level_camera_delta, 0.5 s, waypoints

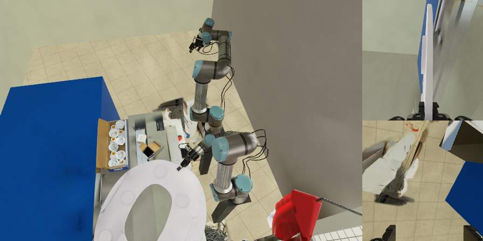R 113 1206 1545, -34 94 8, -79 -24 -57, 87. L -16 1417 545, -73 15 -67, 6 99 15, 10. Camera 1543, 0 83 56, 100 0 0

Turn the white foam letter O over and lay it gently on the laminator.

R500500500500500500501 L532572495490504505490
